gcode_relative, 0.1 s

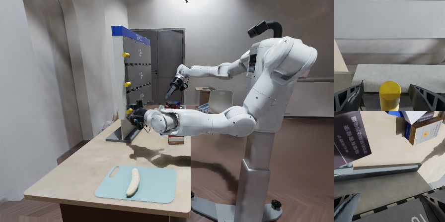R 532 -338 219, 42 58 -70, -36 81 46, 67. L 662 95 202, 87 -50 -1, 0 -1 100, 51. Camera 317 903 447, 17 -95 -27, -98 -17 0

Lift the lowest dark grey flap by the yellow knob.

T1 G91 G1 X-1.2 Y-7.9 Z0.0 A-3.2 B0.5 C2.7 S66.2
T2 G91 G1 X-0.5 Y0.2 Z-1.3 A-0.1 B0.2 C0.0 S49.9
